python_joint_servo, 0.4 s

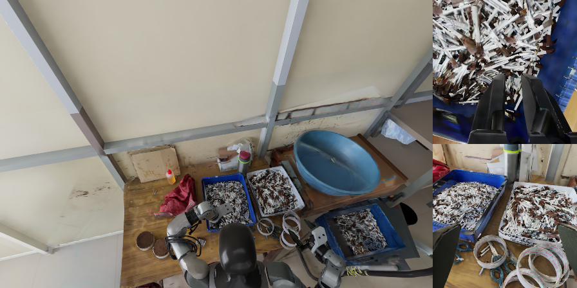R joints 11 -40 -90 -41 52 71 70, 171 -273 230, 87 42 -25, 43 -90 -4, 82. L joints -90 50 -57 -8 -88 84 2, 272 48 67, 14 -31 -94, -91 -41 0, 14. Camera -126 78 1079, 67 -2 -74, -3 -100 0
right.servo_j([0.199, -0.705, -1.579, -0.714, 0.916, 1.242, 1.226])
right.gripper.move(0.082)
left.servo_j([-1.574, 0.867, -0.989, -0.136, -1.535, 1.466, 0.033])
left.gripper.move(0.014)

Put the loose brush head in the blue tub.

left.servo_j([-1.495, 1.347, -0.866, -0.409, -1.701, 1.289, 0.058])
